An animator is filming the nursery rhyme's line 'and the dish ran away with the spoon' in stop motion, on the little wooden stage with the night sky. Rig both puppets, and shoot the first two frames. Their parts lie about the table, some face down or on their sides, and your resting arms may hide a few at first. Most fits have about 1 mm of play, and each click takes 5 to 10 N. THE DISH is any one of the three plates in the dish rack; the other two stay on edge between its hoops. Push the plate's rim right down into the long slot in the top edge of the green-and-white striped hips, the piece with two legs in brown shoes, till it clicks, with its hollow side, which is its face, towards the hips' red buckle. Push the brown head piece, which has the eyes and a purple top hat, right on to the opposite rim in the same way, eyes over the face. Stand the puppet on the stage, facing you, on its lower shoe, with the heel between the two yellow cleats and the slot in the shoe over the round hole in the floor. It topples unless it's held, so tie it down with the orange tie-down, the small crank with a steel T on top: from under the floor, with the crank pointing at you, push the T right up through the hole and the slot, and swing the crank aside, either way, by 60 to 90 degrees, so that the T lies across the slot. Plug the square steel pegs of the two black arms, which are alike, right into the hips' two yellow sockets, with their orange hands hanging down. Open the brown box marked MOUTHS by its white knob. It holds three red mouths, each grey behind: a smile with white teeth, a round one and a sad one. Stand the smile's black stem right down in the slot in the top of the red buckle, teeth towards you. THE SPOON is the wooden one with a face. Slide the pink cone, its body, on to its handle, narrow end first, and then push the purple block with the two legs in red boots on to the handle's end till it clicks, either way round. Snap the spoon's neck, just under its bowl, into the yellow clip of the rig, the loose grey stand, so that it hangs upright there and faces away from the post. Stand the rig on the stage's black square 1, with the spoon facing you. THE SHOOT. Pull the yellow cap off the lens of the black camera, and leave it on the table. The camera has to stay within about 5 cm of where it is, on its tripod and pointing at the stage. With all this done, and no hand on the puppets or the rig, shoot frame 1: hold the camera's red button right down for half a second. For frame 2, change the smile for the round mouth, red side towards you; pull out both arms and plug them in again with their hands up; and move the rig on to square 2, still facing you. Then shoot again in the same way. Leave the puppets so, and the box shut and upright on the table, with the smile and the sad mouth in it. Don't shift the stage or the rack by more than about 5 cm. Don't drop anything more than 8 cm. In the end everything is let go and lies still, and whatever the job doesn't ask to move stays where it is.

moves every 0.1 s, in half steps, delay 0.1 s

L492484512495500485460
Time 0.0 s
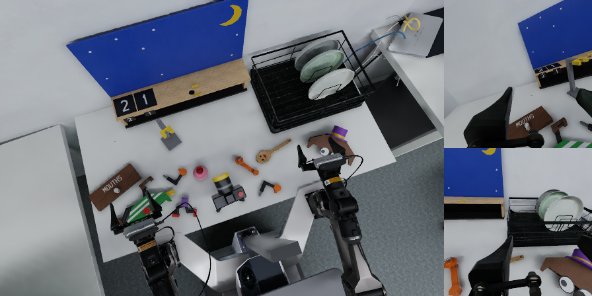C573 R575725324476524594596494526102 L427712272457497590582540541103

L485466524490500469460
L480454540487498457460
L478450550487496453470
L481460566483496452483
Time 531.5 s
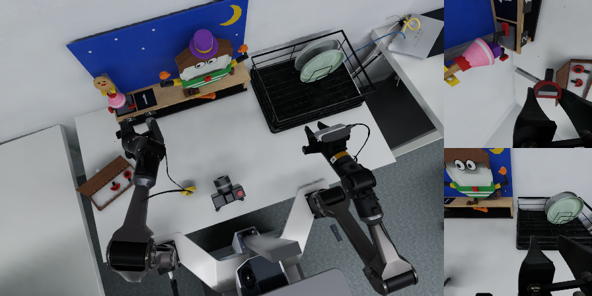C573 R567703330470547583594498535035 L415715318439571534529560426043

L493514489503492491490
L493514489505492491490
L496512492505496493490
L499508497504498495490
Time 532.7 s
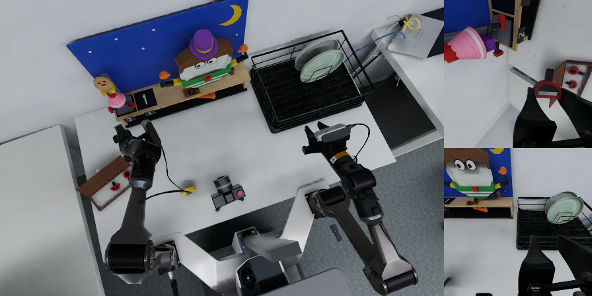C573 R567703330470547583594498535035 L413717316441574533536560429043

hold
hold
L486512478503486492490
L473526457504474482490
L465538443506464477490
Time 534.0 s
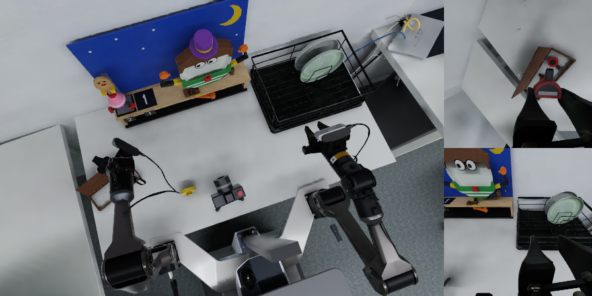C573 R567703330470547583594498535035 L403731295454588513581547464043

L488536456510458476490
L489536458512458477490
L490536461512458477490
L491534465514458477490
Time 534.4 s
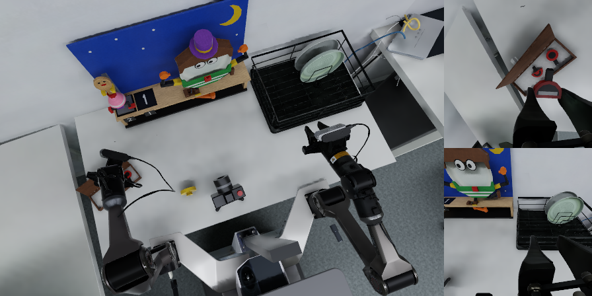C573 R567703330470547583594498535035 L400737286465593508593536491043

L490534467514458479490
L489534471514458479490
L488534473514458479490
L487536476514458479490
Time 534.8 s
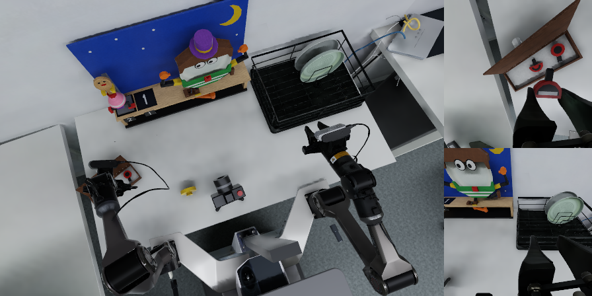C573 R567703330470547583594498535035 L399742281472596507595527514043

L485538478514456479490
L480542478513456481490
L477544481513456481490
L469548485512458483490
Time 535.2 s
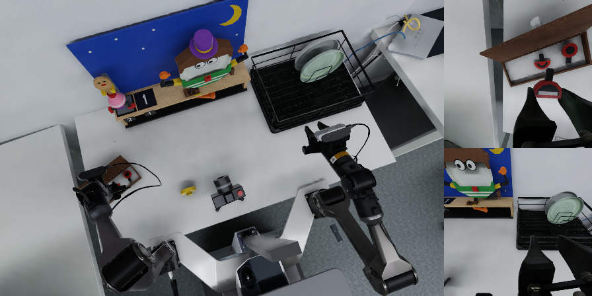C573 R567703330470547583594498535035 L396747276480598509591515539043

L465548490512462483490
L470540494508470488490
L475534498505478491490
L477528500505484493490
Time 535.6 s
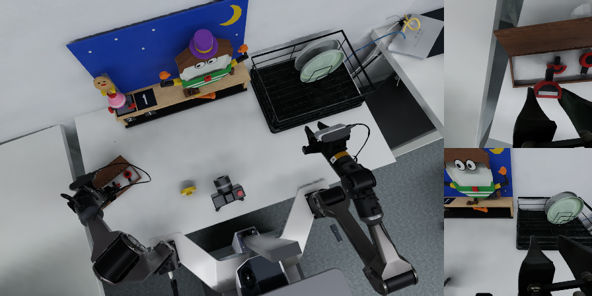C573 R567703330470547583594498535035 L390754274486598511580505559043

L478524501504488495490
L480520503503492497490
L479516505503494499490
L481514506503494499490
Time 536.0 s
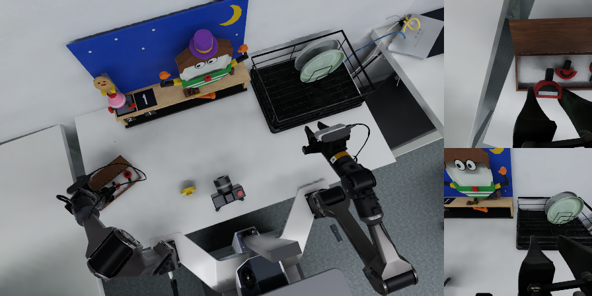C573 R567703330470547583594498535035 L388757274487598512577502564043

L482514504503494499490
L482514504503494497490
L486512504
L490506505
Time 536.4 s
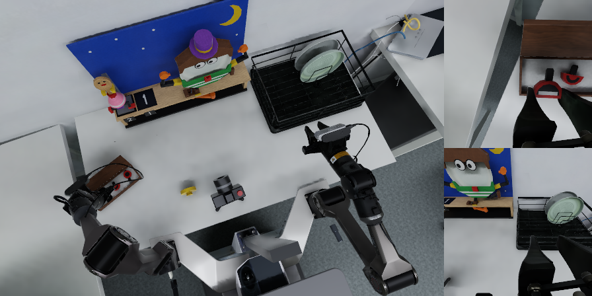C573 R567703330470547583594498535035 L386759273488598512574501568043

L494504506
L494502506
L494502504
L496502505
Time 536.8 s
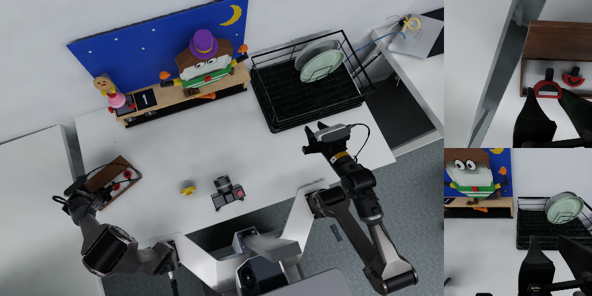C573 R567703330470547583594498535035 L385760274488598513573500568043

L497502503
hold
hold
hold
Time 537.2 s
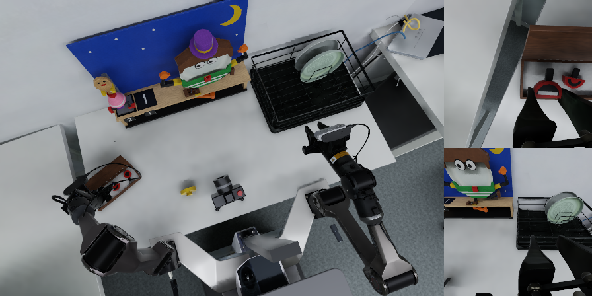C573 R567703330470547583594498535035 L385760274488598513574500568043

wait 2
L500510500499498502490
L497516501
L499522502499496502490
L503524497
